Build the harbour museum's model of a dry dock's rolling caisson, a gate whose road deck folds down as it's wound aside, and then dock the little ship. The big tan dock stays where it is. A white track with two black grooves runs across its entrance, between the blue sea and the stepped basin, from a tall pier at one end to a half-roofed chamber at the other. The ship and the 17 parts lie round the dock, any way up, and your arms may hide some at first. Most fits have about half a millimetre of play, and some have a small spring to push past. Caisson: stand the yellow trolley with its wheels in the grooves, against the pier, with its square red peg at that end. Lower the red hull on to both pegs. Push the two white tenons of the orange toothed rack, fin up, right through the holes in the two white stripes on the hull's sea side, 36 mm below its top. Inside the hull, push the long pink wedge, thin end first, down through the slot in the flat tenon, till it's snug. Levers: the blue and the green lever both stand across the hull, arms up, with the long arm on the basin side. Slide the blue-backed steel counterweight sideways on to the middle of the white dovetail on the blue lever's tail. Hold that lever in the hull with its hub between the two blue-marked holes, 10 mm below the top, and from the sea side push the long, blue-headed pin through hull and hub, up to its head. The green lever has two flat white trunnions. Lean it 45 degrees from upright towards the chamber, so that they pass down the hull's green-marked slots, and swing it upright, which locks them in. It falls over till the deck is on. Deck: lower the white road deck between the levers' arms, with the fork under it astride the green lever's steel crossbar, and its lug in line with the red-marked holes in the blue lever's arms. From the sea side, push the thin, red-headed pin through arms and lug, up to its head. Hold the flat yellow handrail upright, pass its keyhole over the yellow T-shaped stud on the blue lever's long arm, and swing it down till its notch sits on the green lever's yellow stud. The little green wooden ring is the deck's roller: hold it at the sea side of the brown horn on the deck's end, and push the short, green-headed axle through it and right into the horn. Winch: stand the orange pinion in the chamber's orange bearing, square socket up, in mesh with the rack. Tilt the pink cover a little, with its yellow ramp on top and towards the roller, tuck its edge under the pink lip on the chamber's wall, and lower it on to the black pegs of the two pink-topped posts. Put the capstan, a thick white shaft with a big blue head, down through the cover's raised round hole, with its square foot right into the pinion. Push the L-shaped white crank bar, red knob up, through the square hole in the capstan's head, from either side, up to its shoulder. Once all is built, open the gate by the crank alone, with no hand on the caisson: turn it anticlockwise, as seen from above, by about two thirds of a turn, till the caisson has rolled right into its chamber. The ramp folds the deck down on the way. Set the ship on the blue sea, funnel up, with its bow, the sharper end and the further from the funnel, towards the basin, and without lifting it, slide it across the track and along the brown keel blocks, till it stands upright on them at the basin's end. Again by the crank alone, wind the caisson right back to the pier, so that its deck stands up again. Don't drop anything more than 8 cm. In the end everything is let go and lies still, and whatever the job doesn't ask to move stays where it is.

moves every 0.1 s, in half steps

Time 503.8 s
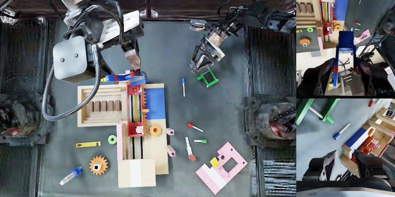C584 R542656296441556442497427432037 L490590269536578450593470520044

R511512507530474507500 L480518477493530504490
R511512507530472507500 L485542482489528510490
R510510509532472508500 L496570489485520520490
R510510509532470506500 L504590492481514525490
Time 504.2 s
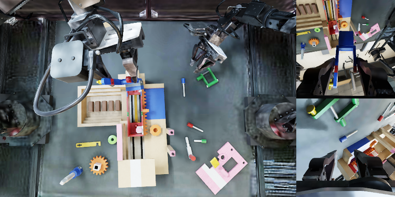C584 R543658297448565444516443419037 L488595267525578443596474506044

R507506508520482504500 L504572492484508520490
R507506508518480504500 L502576493484506522490
R510506509523476507500 L504584492481504525490
R507504508518482504500 L501572491484504522490
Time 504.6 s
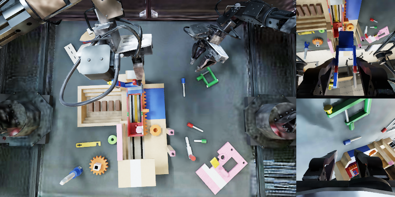C584 R545659299453570446529455416037 L489606268516577438599485506044

R507504508518482502500 L497572491484504522490
R508506510523478505500 L496578489484504522490
R508506512525472506500 L494582487482504523490
R508506510525472506500 L494576487484502520490
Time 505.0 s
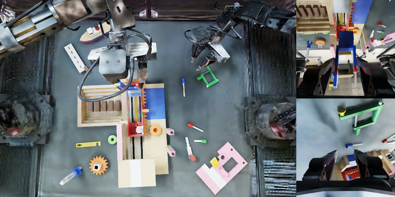C584 R546660300457574449541466415037 L490615268509574434600493506044

R501506504518470504500 L494564487488502515490
R498506501515470506500 L494556489491504511490
R492508488506470504500 L494546489492504509490
R490512478499470503500 L494540487492502509490
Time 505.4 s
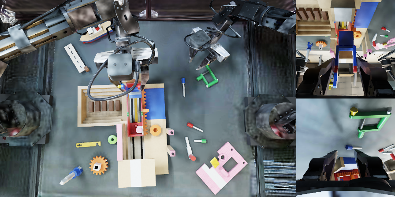C584 R545660301462578450558478422037 L490622268506573432600498507044

R487516468490472501500 L494530487494502506490
R487518462485472501500 L492524488494504506490
R487516460480476498500 L492520488494504506490
R486514458480478498500 L491518486494504506490
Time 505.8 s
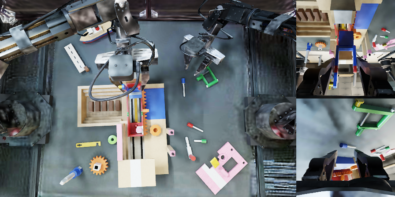C584 R542662294471573438572474436037 L490624268506573432600498507044

R488512458478478499500 L491518486494504506490
R488512458478480499500 L492518488494504506490
R489512461478482499500 L492518488494504506490
R492510463480482498500 L492516488494504506490
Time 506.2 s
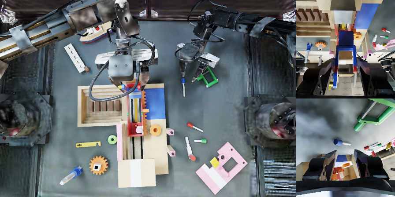C584 R539663288478566428579469447037 L490624268506573432600498507044

R494510468482484498500 L494516487494504506490
R495508472484486497500 L494516487494504506490
R498508475485488499500 L492516488494504506490
R497508478487490498500 L494516487494504506490
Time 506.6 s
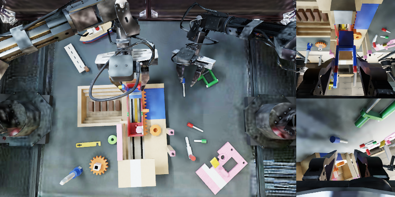C584 R538664284484560421583465457037 L490624268506573432600498507044

R499506485491494497500 L492516488494502506490
R501506485491494497500 L491516486494504506490
R501506483489492497500 L492516488494504506490
R501506485491494499500 L492514488493504504490
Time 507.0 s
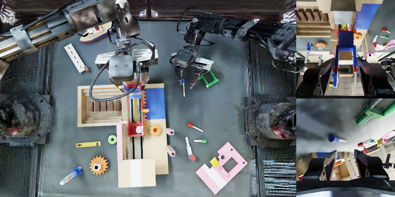C584 R537664281488556418585463463037 L490624268506573432600498507044

R501506485491494497500 L494514487493504504490
R501506483489492497500 L492514488494504506490
R501506485491494497500 L492514488494504506490
R503504491495496497500 L492514488494502506490
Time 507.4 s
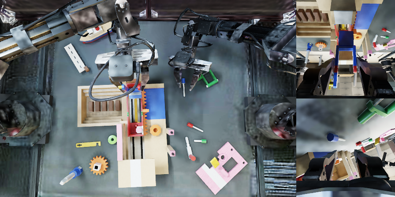C584 R536664279491553415586462467037 L490624268506573432600498507044

R505504496 L494514487494502506490
R505504496 L492514488494502506490
R505506496 L492514488494502506490
R505506496 L492514488494502506490
R505506496 L492514490494502506490
R505506496 L492514488494502506490
R505506496 L494514487494504506490
R504504499 L492514488494504506490
R504502499 L492514488494502506490
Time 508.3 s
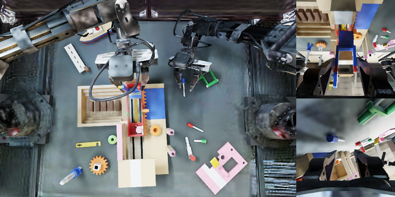C584 R537664279492552415586461468037 L490624268506573432600498507044

L492514490494502506490
L492514490494502506490
L492514488494502506490
L494514487494504506490
R500500494496496501500 L492514490494502506490
R498500488492494503500 L492514488494502506490
R497500486491490505500 L494514487494504506490
R496498487492490507500 L494514487494504506490
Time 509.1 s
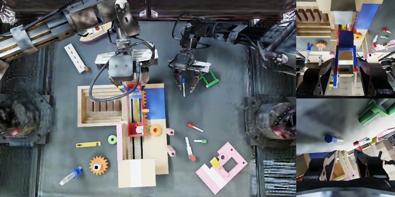C584 R537665277495548412588461474037 L490624268506573432600498507044

R497494491494490508500 L492514488494502506490
R496494493495490510500 L494514489494502506490
R495490504496492514500 L494514489494502506490
R495486510497494516500 L492514488494504506490
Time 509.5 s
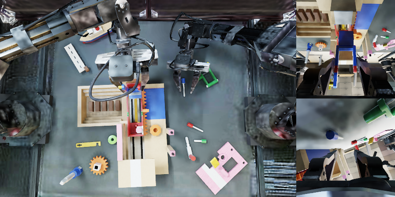C584 R537664276497545411592466480037 L490624268506573432600498507044

R495482523499496515500 L494514487494504506490
R496482533501498515500 L492514488494504506490
R497480541503500514500 L492514488494502506490
R499482542504502511500 L494514487494502506490
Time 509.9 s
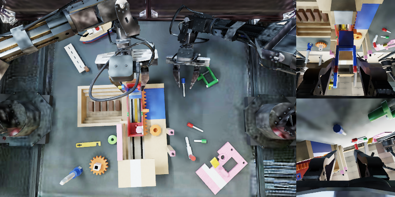C584 R535660280495545411595475483037 L490624268506573432600498506044

R502486537504500511500 L494514487494502506490
R502490531504496511500 L494514487494502506490
R501494523504494511500 L494514487494504506490
R502496518504494511500 L492514490494502506490
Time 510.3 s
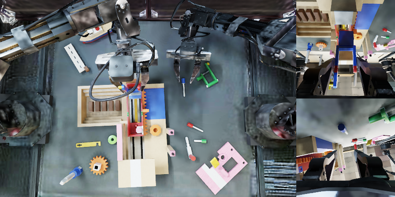C584 R535659285495547412597483485037 L490625268505573432600499506044

R504500511505492509500 L494512489493502504490
R503502509505492509500 L494510489495502504490
R503502508503492508500 L494510489495502504490
R504502507503492508500 L495508491495502504490
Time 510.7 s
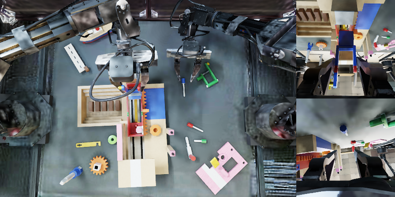C584 R536659286497548412599488490037 L489625268505573431600499506044

R504502505503490508500 L495508491495502504490
R503502503503490509500 L495508491495502504490
R501502504503490509500 L495508491495502504490
R501504504503490508500 L495508491495502504490
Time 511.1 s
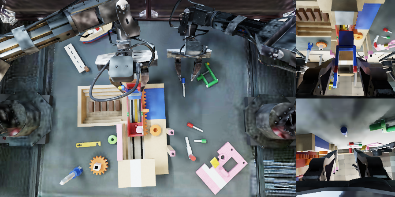C584 R537660286499549413600494496037 L489625268505573431600499506044

R501504504503490508500 L495508491495502504490
R501506502503490508500 L495508491495502504490
R501510502502492506500 L497508492
R501514502501494504500 L498504494
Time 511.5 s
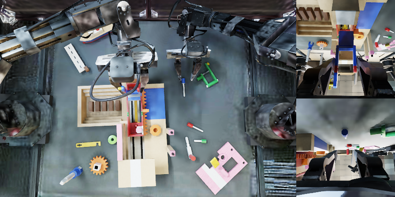C584 R537661287502550413600499502037 L489626267504571430600500506044

R501516502 L499504496
R499512503
R498514501
R498516501
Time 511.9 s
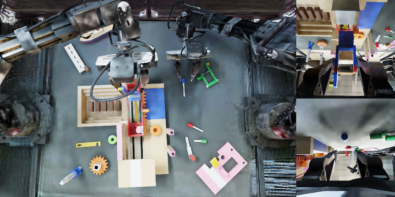C584 R537663287503550413600499503037 L489626267504571430600501506044

R498512501
R498506501
hold
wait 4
L499508503
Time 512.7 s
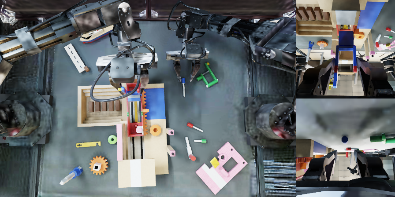C584 R537665287503550413600499503037 L489626267503571430600501505044

L499516503
L499514504
L499514504503500501490
L500516506
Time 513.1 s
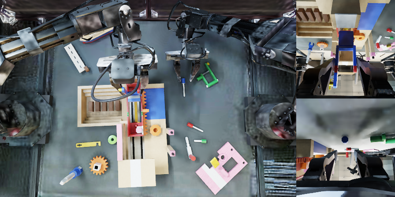C584 R537665287503550413600499503037 L489628266503571429600501505044

L498518507
L498516507
L499514504504498499490
L500512506
